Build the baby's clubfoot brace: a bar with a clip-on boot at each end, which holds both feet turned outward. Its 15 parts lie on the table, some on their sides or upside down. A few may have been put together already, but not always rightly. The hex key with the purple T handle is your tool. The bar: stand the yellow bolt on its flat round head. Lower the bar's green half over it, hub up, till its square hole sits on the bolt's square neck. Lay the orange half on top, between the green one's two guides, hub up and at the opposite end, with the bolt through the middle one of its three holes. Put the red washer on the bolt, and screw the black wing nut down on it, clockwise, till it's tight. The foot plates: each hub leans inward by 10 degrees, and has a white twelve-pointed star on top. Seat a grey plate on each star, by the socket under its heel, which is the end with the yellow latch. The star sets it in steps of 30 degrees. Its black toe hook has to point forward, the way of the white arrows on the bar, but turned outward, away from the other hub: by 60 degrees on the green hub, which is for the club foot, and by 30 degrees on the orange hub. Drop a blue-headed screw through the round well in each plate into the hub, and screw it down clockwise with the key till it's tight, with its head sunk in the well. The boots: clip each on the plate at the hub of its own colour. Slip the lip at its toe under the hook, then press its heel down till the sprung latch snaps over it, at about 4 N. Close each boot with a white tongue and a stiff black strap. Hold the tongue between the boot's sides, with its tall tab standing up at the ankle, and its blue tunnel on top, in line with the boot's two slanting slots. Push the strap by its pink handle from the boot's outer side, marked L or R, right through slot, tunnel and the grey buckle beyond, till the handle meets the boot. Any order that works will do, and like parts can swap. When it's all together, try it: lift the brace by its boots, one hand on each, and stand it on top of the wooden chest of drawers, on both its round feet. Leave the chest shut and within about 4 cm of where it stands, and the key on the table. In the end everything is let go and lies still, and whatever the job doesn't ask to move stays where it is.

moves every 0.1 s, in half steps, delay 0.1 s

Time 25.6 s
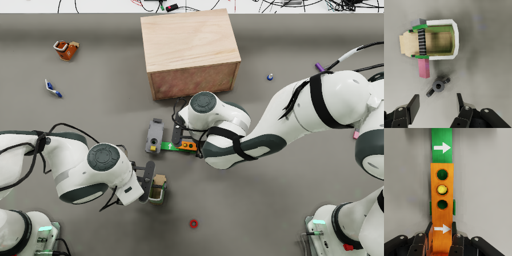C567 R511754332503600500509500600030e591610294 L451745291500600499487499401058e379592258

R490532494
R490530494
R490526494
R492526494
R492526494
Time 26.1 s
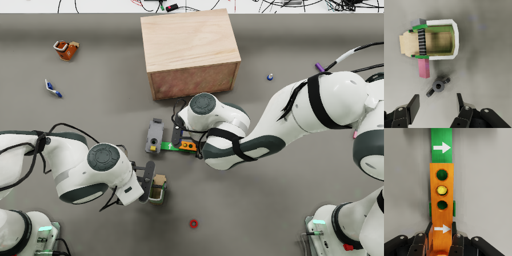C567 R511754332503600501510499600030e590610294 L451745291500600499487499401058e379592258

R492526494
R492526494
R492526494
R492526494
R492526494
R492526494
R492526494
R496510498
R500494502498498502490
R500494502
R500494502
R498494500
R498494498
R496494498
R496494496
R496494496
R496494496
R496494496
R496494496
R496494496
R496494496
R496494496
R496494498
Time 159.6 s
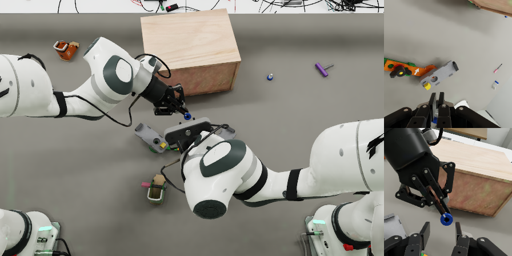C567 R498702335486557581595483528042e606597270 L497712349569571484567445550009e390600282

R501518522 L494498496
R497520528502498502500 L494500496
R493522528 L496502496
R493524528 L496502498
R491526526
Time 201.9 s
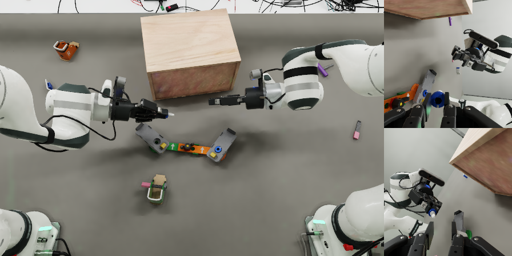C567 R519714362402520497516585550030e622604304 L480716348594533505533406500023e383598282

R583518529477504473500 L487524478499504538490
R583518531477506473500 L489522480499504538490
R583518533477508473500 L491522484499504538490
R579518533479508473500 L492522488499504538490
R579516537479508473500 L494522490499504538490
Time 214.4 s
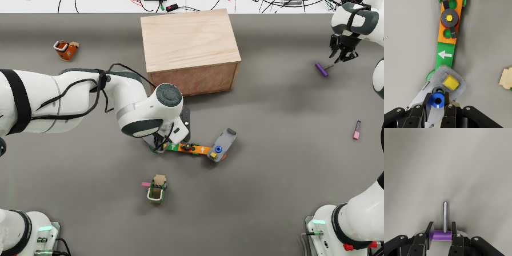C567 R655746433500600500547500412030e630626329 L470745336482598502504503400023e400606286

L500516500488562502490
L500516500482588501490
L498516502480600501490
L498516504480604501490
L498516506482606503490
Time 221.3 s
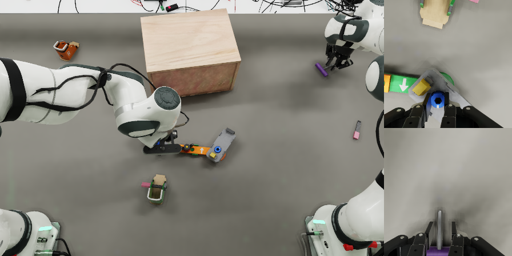C567 R657758432502600499548498412030e630631332 L469748334482598502402483486023e396608293

R494508506502502506500
R492504508502502506500
R492500508502502506500
R492500508502502506500
R496498508
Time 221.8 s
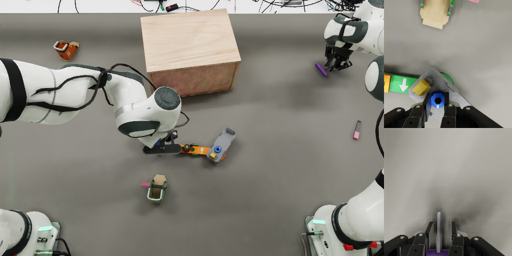C567 R656759432501600499547499412030e630632333 L469748334482598502402483486023e396608293

R498498506
R500498506
R498500502
hold
hold
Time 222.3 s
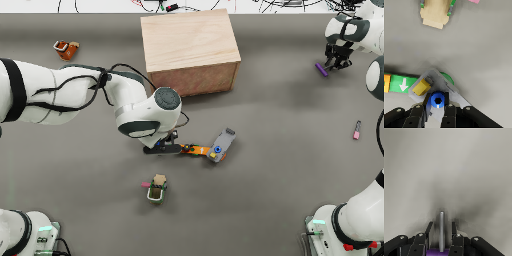C567 R656759433500600500547500412030e631632333 L469748334482598502403483486023e396608292

hold
hold
hold
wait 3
R500500498498500500470 L500498498500500500514
R502500498498500500470 L500498498500500500509
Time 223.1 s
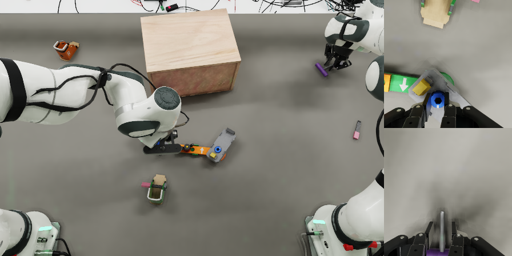C567 R656759433500600500547500412028e630632333 L469748334483598502403483486023e396608292

R502500500500500500472 L500498498500500500509
R502500500500500498487 L500498498500500500505
R502500500500500498492 L500502496
R502500500500500498492 L498502496
R502500500500500498492 L498502496
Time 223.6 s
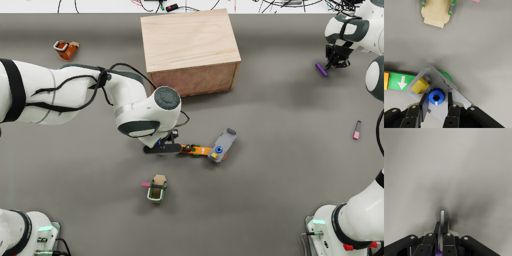C567 R656759433499600499547500412008e630632333 L469747334483598502402483486032e396607292

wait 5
R502480500 L504470498
R502458500 L510438498498498498500
R488444492498502502492 L522416503496492490540
R473432479496504506492 L530402511493488484540
R447436460494506510492 L529412521491486480540
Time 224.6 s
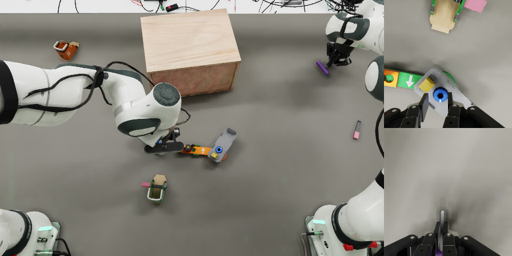C567 R655755434500600499547500412008e630631332 L473739333488599500403488480044e394605289

R430446445492510514492 L525428527487486478540
R414456433489510516492 L527444527485484477531
R428470439492510514492 L521466521489490484518
R426472437491510516492 L527468521489490482505
R420472433491510518492 L535464519487488478500
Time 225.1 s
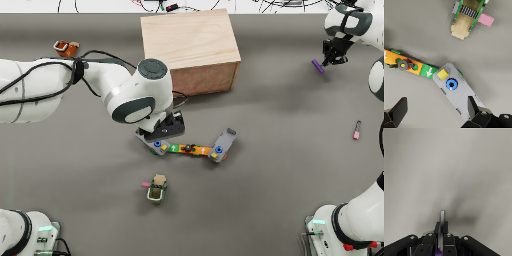C567 R645749428494600495544498410008e627625328 L477729336501600493405499469088e389601285

R411470427489512520492 L541456523485486475500
R426470439491510516492 L529462523491492482500
R424466437491510516492 L529460525489492480500
R418466435491510516492 L533456523487488478500
R410464429489512518492 L537452525485486475500
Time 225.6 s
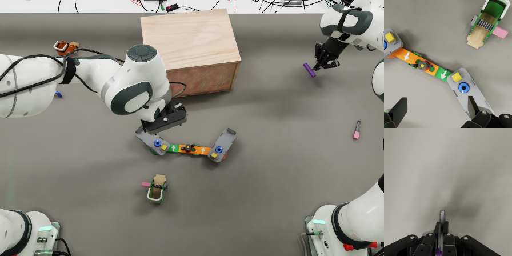C567 R633747420486599490540496409008e626621325 L483723338515598485409508459088e388601286

R426468439491510516492 L529460523489490482500
R424468437491510516492 L529460523489490482500
R420466433491510516492 L533456521485490479500
R413464427489512518492 L537450523483488475500
R428468437492510514492 L529460523487492482500
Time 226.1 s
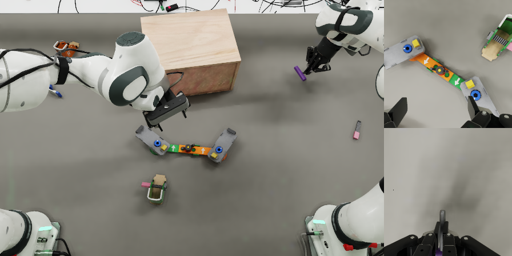C567 R620745413478596485536494407008e624617321 L488716341529593479416515449088e386601286

R426466437489508516492 L529458523485492481500
R422464435489510516492 L533456521481490479500
R412464429487510518492 L539450521479490475500
R430468439492510514492 L531462519483494481500
R426466437492510514492 L531462521481494481500
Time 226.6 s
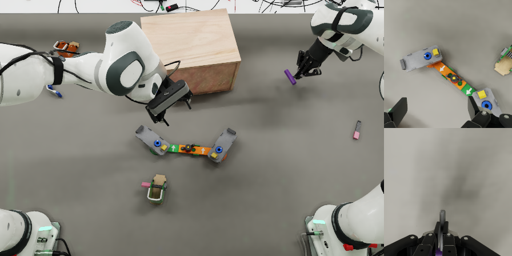C567 R607742405470593480533490406008e623614317 L492709343541588475423519439088e384601287

R422464435490510514492 L537458521477492477500
R413462427487510516492 L545452524475490475500
R430466439490508512492 L537464523479494479500
R430466437490508512492 L527478521474480491500
R426464435490510514492 L521488517466466503500
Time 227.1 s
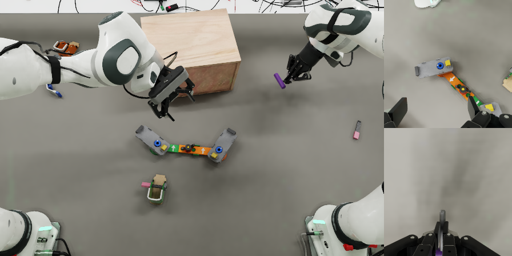C567 R595739398464590475531487406008e621611314 L496703345551581471431519430088e383601288

R416462429487510516492 L518492513458452513500
R434466440490508512492 L516492513466462509500
R432464438490508512492 L514494512464460511500
R426464435488510514492 L514496512461454515500
R417462427485510515492 L514496512457446519500
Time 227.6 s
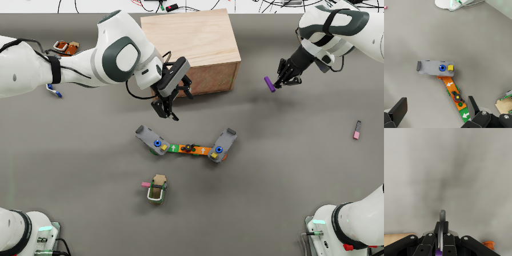C567 R583736390456585471528482406008e620610312 L497703345552580470454496411088e383601289

R436466438490508512492 L516494511466460513500
R434466438490508512492 L516494511466460513500
R430464436488510512492 L514494510461454515500
R418460429486510513492 L512494510457446519500
R438464438490508510492 L512494510468460513500
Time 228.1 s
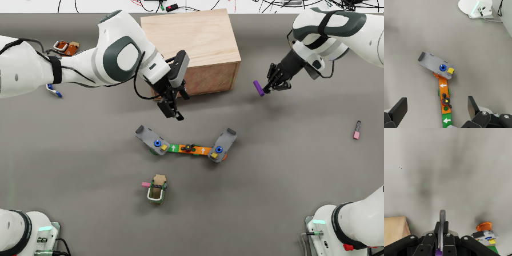C567 R570733382449579467526477406008e619608309 L497703345553579469487472405088e384601289

R436464438490508510492 L512494510466460513500
R432464434488508512492 L510492508463454515500
R422462429486508513492 L510492510457446519500
R440466440488508510492 L508492508468460513500
R438466438488508510492 L508492508480478507500
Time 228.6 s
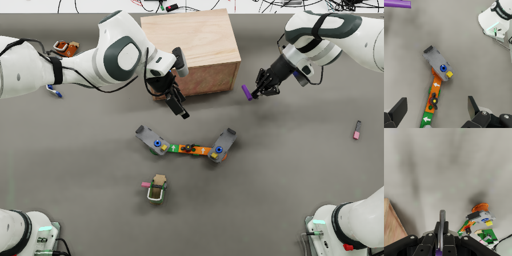C567 R557731375443573463525473407008e617607307 L498703346553579469520453414088e385601289

R432464436488508510492 L508492508488492502500
R422460429486508511492 L508492508492498500500
R442466440488506508492 L508490508
R440464438488506510492 L508492508
R436464436486508510492 L508494508
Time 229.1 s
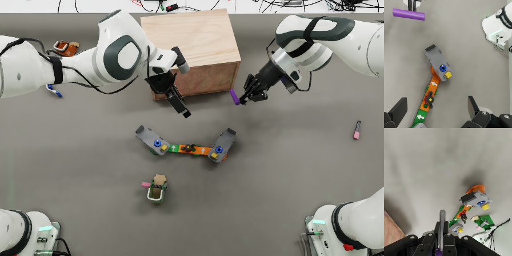C567 R545728367438567460524467408008e615606306 L498702346553578468524450417088e385602289

R426462429484508511492 L508498506
R444466440488506508492 L508504504
R442466438488506508492 L508506502
R438464438486508510492 L506506502
R430460432484508511492 L502504500
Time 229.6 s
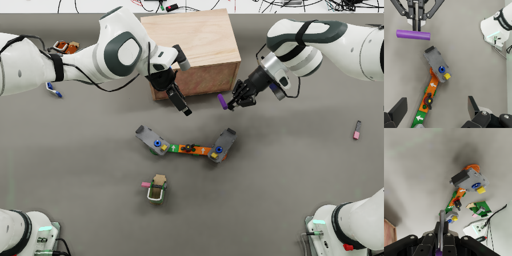C567 R532725360432560457523462411008e613606305 L499702347554577467523448418088e385602290

R448466440488506508492
R446466438488506508492
R440466438486506508492
R434464436484506509492
R448468442486506508492
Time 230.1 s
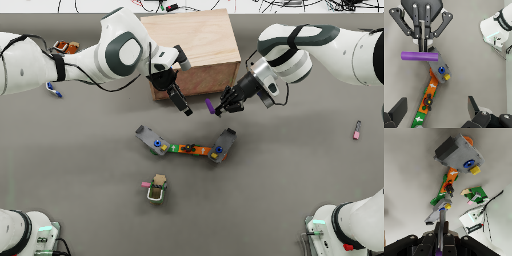C567 R520721352428552454524456413008e611606304 L499702347554577466523448418088e386603291

R454472446488504506492
R462476453488504506492
R464478457490504506492
R467480461490504504492
R473482465490504504492
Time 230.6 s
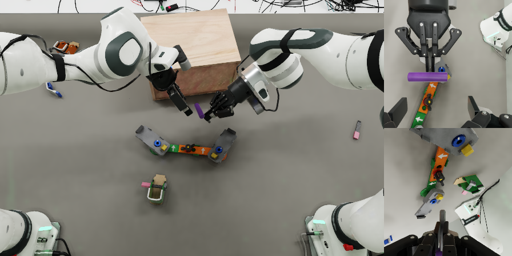C567 R512719346425546453524453415008e609606303 L499702347554577466523448418088e386603291

R477484467492504502492
R481486469492504502492
R483488471492504502492
R483488471492504502492
R483490471494502502492
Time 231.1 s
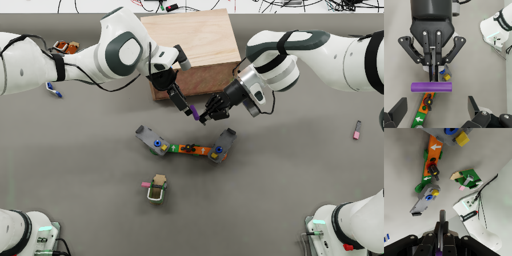C567 R508717343424544452524451416008e608606302 L499702347554577467523448418088e386603291

R487490476494502502492
R491492478 L496502498
R493494482 L496502498
R495494482 L498502498
R497494482 L498502500
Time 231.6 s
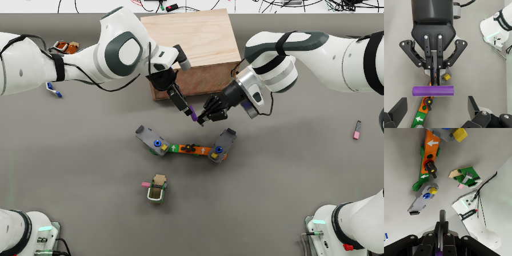C567 R507717342424543452525450417008e608606302 L499702347554577467523448418088e385602290

R497494482
R498494486
R500494490
R504494496
R506494500
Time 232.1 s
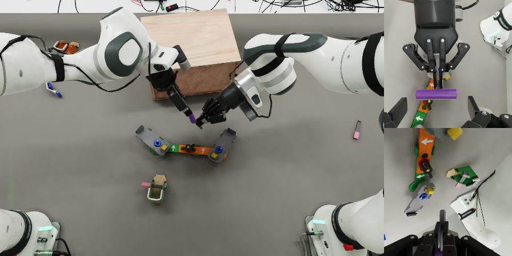C567 R506717340423542451524448418008e608606302 L499702347554578467523448418088e385602290

R506494502
R504494502
R502494500
R502496498
hold
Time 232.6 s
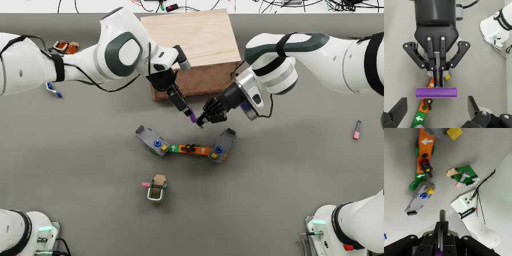C567 R506716340423542452524449418008e609606302 L499702347554578467523448418088e385602290

hold
hold
hold
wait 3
L506512496500498498500
L514522490
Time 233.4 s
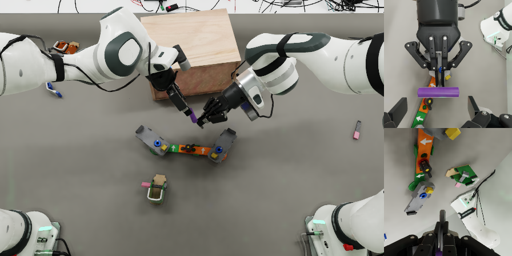C567 R507716340423542452524449417008e609605301 L499702347554578467524449417088e385602290

L514522490
L518524487500498496500
L522526489498498494500
L524524491498498492500
L526522491496498492500
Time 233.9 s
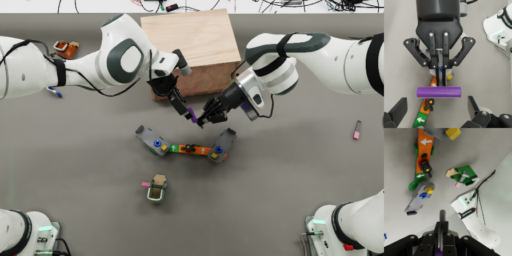C567 R507716340423542452524449417008e609605301 L499706345554578469524451416088e386602290

L528522491496498492500
L530520493496498494500
L530518493494498494500
L530516495494498494500
L530516495494498494500
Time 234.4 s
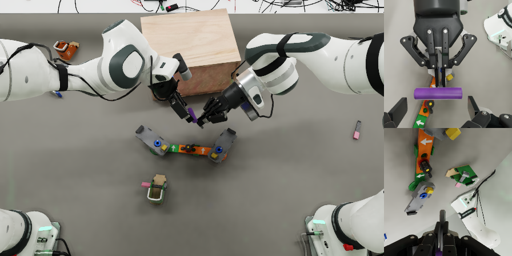C567 R507716340423542452524449417008e609605301 L500708344555578470524451416088e386603291

L530516495494498494500
L530514495494498494500
L528512495494498494500
L526510497496498494500
L524508497496498496500
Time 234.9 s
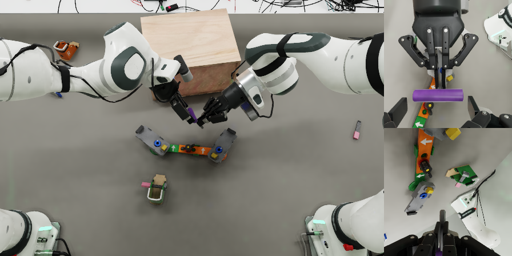C567 R507716340423542452524449417008e609605301 L501709344555578470524451416088e387603291

L524506497496498496500
L524506497494498496500
L520506499496498496500
L516506503
L510502506
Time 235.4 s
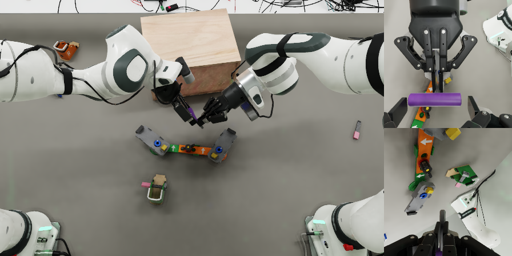C567 R507716340423542452524449417008e609605301 L503711343556577469524449417088e387604292

L506498506
L502496506
L500496502
hold
L498498496
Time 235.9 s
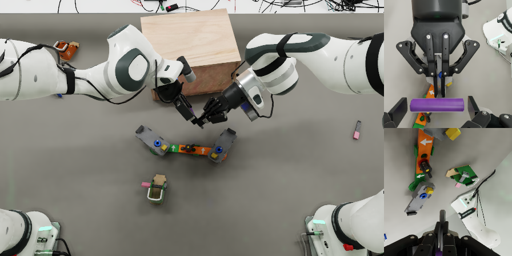C567 R507716340423542452524449418008e609605301 L504710344557576469524449417088e388605293

L498498496
L496498498
L496498498
L496498498
L496498498
L496498496
L496498498
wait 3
L498498500500500500460
L498498500500500500460
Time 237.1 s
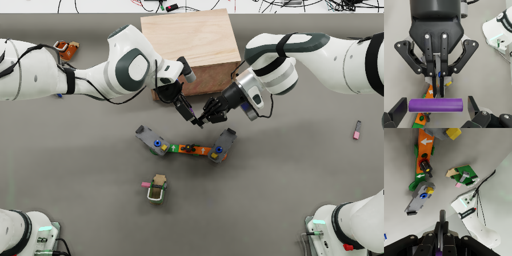C567 R506716340423542452524449417008e609606301 L504711343557576469523449417088e388605293

L498498500500500500460
L500498498500500500460
L500498498500500500460
L500498498500500500460
hold
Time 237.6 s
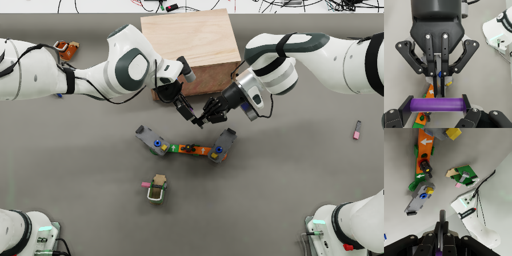C567 R506716340423542452524449418008e609606301 L504711344557576469523449417073e388605293

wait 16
R500500500500500500514
R500500500500500500514
R500500500500500500514
hold
L494506506
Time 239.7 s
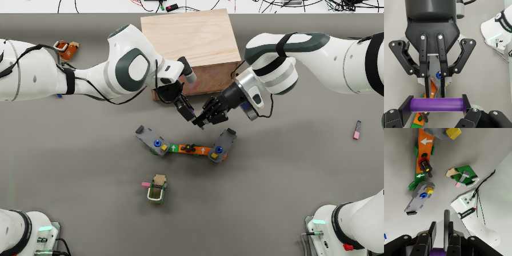C567 R506716340423542452524449418022e609606301 L505710343557576469523449417073e388604293

L496506506
L496506506
L496506506
L498506504
L500504504
hold
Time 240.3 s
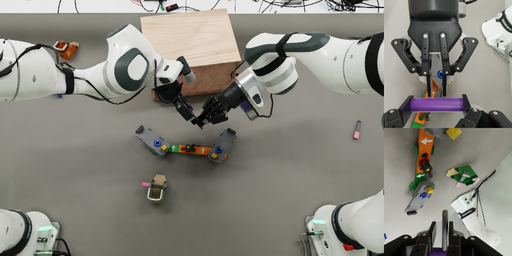C567 R506716340423542452524449417022e609605301 L504710343557576469523448418073e387604293

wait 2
R516492509 L492490508
R529484517 L482476513
R551480522506500494500 L488480508500494508490
R567474520510496490500 L496486500497488516490
R588472511521494481500 L515506485497480526490
R602474500527492473500 L529528473501476536490
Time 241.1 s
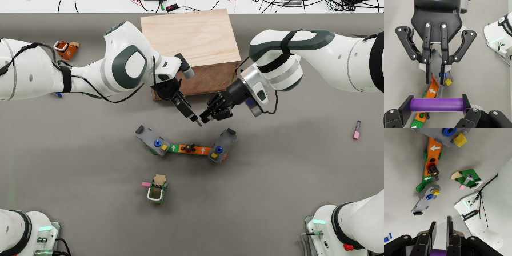C567 R513716345425547454522452415022e611604299 L503708344556577470531447421073e388604291

R612478490533492465500 L541542469503472540490
R617484484535492461500 L549548472505468540490
R619486482537492461500 L551552476507466538490
R619490482537490461500 L553556482507466536490
R619494482537490461500 L557560486509466534490
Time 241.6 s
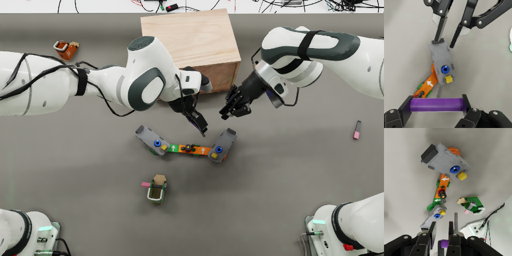C567 R531714347441572463519468407022e617598286 L509715335539590480560459431073e395605288

R617496484535490461500 L562562490509464532490
R617498484535488459500 L564564490511464530490
R615498486535488459500 L566566490511464530490
R613496486535488459500 L566566490513464530490
R611496486533488459500 L564566488513464530490
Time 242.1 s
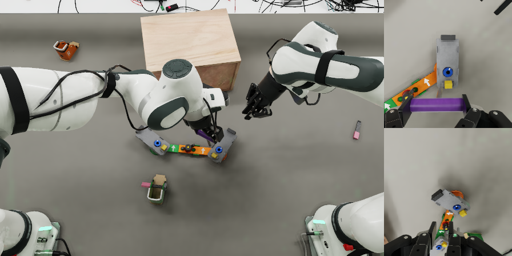C567 R551714347465591477521484404022e623594271 L518725329524597492582475449073e405609286

R583496485525492471500 L550550498511476522490
R579502487523492473500 L534534509503456516490
R578508491521492473500 L519522519498438512490
R578512495521492471500 L507514524496430510490
R560510494515494479500 L505510520500452508490
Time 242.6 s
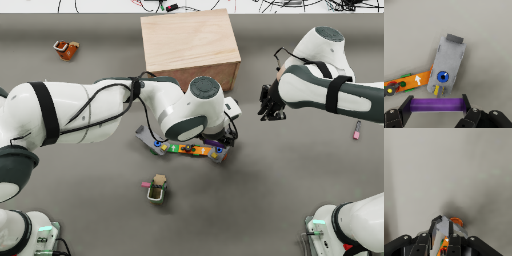C567 R563715347483598489526493404022e627593262 L523730328517599497597483480073e413614284

R552510494515496481500 L508510510498458506490
R550510496513496482500 L510510504498462506490
R550512496513496482500 L510510502498462504490
R546510496513496482500 L512510500498468504490
R544508496511498484500 L512510500496472504490
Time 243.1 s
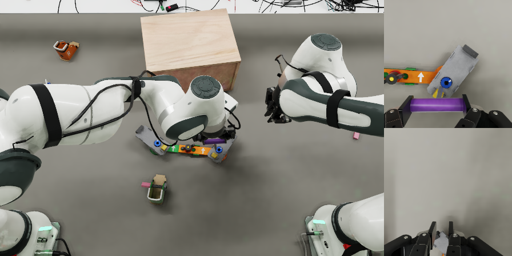C567 R569717347491599494529497404022e627593259 L522730329516599499598484507073e414614283

R542508495510498486500 L512508500496474502490
R542506495510498486500 L512508500496474502490
R542506495510498486500 L512508500496474504490
R536504495508498488500 L512508498498482504490
R530500495508462490500 L512508498494450504490
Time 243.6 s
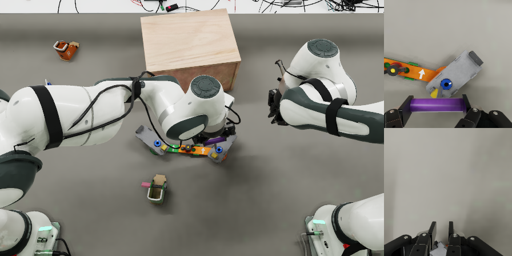C567 R572719346497600497531498405022e627593258 L522730330516599499596485525073e415614282

R528498497508426492500 L512510496488416504490
R524498497506398496500 L510510496484390503490
R520498495506384498500 L512508496482380503490
R518498495504380498500 L512508498482376503490
R518498493504378498500 L512508500482374503490
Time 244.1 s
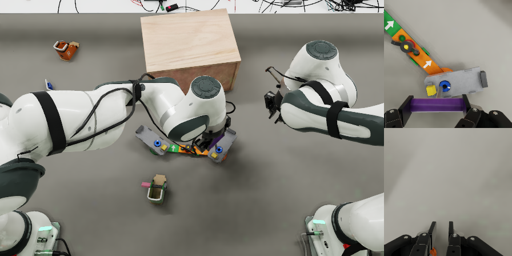C567 R573719347498600498579500438022e628593258 L522730329516599499558492581073e416614280

R516498493504376498500 L510508500488414504490
R516498493504376498500 L510508500494454504490
R516500493504412496500 L510508498498482502490
R516500493504450496500 L510508500500492502490
R516500493504476496500 L510508500
